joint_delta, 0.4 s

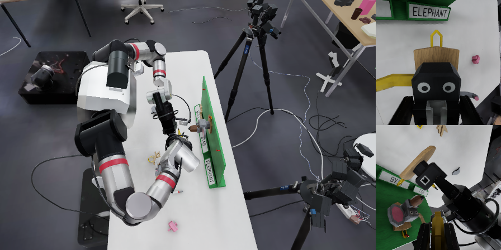R joints -35 -82 32 -129 73 -48 -106, 257 -113 324, -3 71 -70, -81 40 43, 16. L joints -60 51 -76 -127 29 47 -2, 233 -22 205, 18 -59 -79, -18 -81 56, 56. Camera 231 -695 1285, 7 57 -82, 99 -13 0

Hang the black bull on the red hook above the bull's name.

R662567547541522690673484 L500500500500500500500459
